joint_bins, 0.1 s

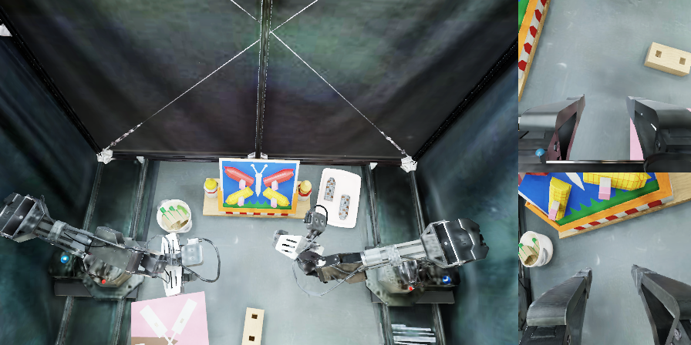R joints 9 -7 24 -48 62 136, 75 -76 203, 60 37 -71, -9 -85 -52, 39. L joints -18 -31 31 19 60 -35, -31 166 251, 11 -54 -83, -98 -20 0, 41. Camera -217 18 1244, 43 -2 -90, 2 -100 3

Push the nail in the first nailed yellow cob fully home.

130 121 130 136 127 98 147 128 128 128 128 128 128 155
